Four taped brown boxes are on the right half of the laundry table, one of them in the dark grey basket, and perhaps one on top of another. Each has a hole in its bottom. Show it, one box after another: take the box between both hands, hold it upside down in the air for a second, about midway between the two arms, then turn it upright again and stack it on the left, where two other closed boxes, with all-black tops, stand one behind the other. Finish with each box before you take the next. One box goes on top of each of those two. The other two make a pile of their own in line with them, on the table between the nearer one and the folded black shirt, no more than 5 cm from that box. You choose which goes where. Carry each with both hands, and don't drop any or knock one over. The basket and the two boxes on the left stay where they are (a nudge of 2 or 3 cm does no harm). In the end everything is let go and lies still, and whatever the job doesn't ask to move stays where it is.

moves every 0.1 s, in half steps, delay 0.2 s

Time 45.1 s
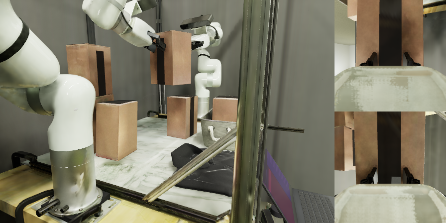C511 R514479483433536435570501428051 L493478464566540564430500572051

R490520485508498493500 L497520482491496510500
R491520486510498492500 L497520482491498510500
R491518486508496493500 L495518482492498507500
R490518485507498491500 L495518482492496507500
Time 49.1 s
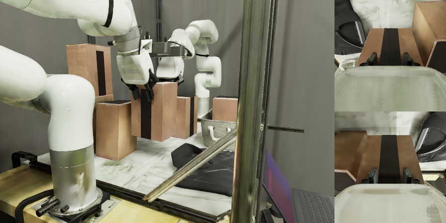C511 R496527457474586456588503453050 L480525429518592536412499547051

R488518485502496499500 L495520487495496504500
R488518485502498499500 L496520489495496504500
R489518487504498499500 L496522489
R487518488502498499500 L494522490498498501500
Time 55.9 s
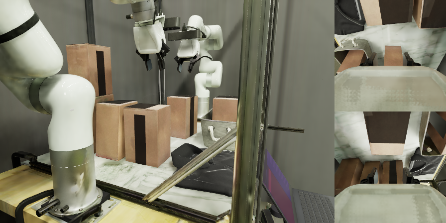C511 R523503515477590463586501448050 L490499453517594531413499550051

R544590586502502499500
R535592574
R525578555499502498500
R515552533
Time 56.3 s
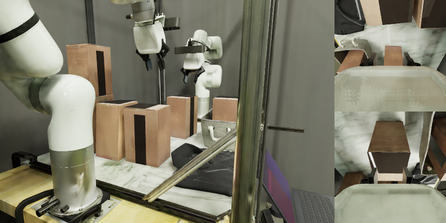C511 R532519532476590463585501447050 L490499453517594531413499550051

R507522512
R501506502
R500500500
hold
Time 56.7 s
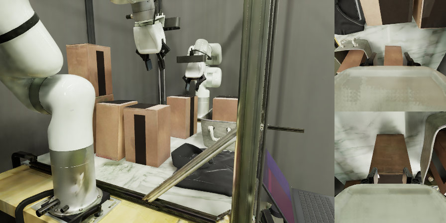C511 R535528538476590463584500446050 L490499453517594531413499550051

hold
L504504511
L519512538501502497500
L533524571501504497500
L543542597500504500500
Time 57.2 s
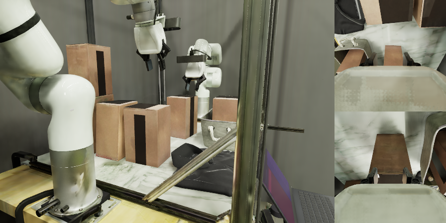C511 R534528538476590463584500446050 L491500456517593531413500550051

L551562616500504500500
L551580622
L544590616498502501500
L534592600
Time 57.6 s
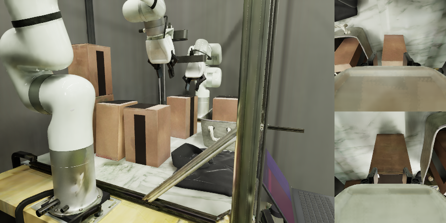C511 R534528538476590463584500446050 L501509477520593532415500553051

L523578577500502500500
L513550546
L505520518
L500502506
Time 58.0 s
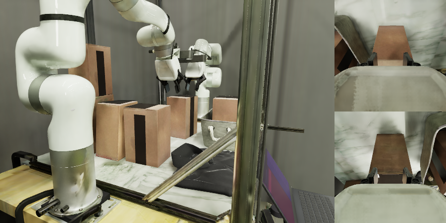C511 R534528538476590463584500446050 L507526495520593531416500554051

hold
hold
hold
hold
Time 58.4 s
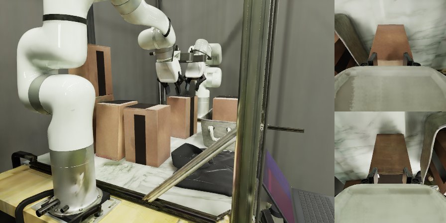C511 R534528538476590463584500446050 L508527497520593531416500554051

R499506498 L501506502
R499512498 L501512502
R497522499 L501522502
R497526497 L503528501
R497530499 L502530499
R497530499 L502530499
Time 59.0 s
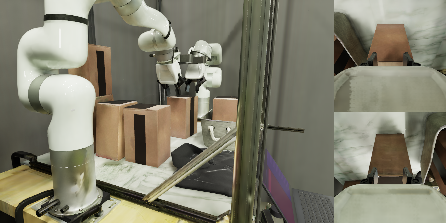C511 R534530537476590463584500446050 L508530498521592532416500554051

R497530499 L501530502
R500530500 L500532500
R500528500 L502530499
R498528501 L501528497
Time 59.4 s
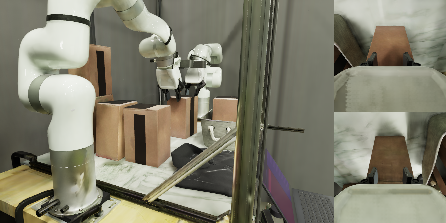C511 R534536537476590463584500446050 L508535498521592532416500554051

R498524501 L502524499
R498522501 L502522499
R500520500 L502520499
R500520500 L499518498
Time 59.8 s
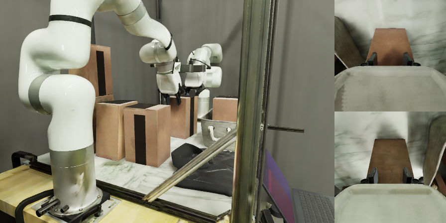C511 R534541536476590463584500446050 L508540498521593532416500554051

R498516501 L499516498
R499516503 L502516499
R500514500 L502514499
R500512500 L500514500
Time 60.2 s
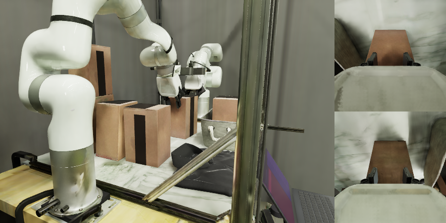C511 R534544536476590463584500446050 L509544499521593532416500554051

R500510500 L500512500
R498510501 L499512498
R498510501 L502510499
R499510498 L502510499
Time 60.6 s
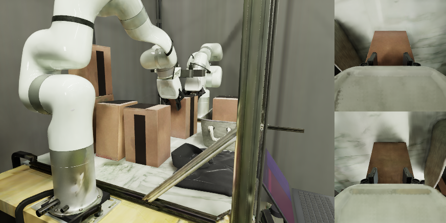C511 R534547536476590463584500446050 L509546499520593532416500554051

R499506498 L502506499
R498506501 L501504502
R497504499 L503506501
R499506498 L503506501
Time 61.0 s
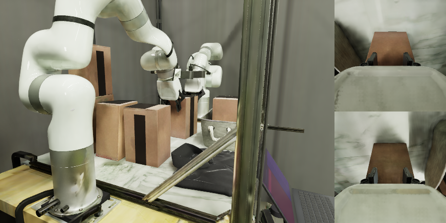C511 R533548536477590463584500446050 L509548499520593532416500554051

R499504496 L503502503
R497502497 L504500505
R496498495 L503500503
R495496493 L503498503
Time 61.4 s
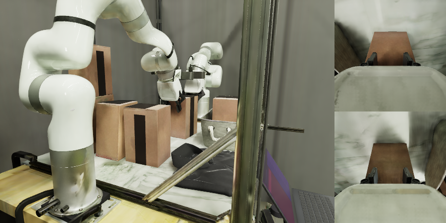C511 R533549536477590463584500446050 L509548500520593532416500554051

R495494493 L504496505
R495494493 L505494507
R495494493 L505496507
R497496497 L504496505
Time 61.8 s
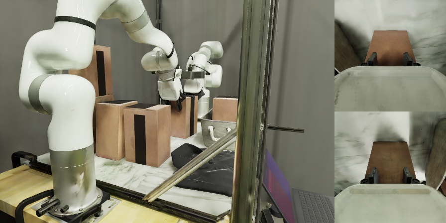C511 R532549535477590464584500446050 L510548500520593531416500554051

R499496496 L503496501
R499496496
R499496498
R499496498
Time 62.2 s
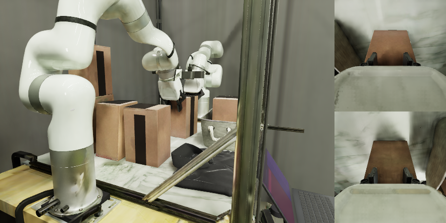C511 R532548534477590464584500446050 L510548501520593531416500554051

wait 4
R499494498 L501494502
R499488498499500503500 L501490502
R499476498495502504500 L501476502505502496500
R501466497493502505500 L498464501509504495500
R501456491490506506500 L494456500512506493500
R501450487486510508500 L491452499514510491500
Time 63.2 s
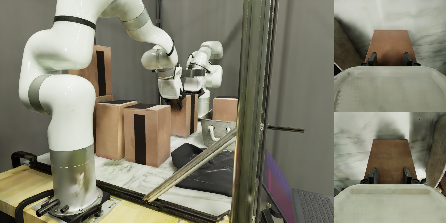C511 R532545534475589462584501445050 L510545501522592533417500555051

R502448482486512509500 L489450498514512491500
R501448480487514511500 L487448499514512491500
R498446479485512512500 L485448495515512488500
R495444476483508513500 L486446490518510485500
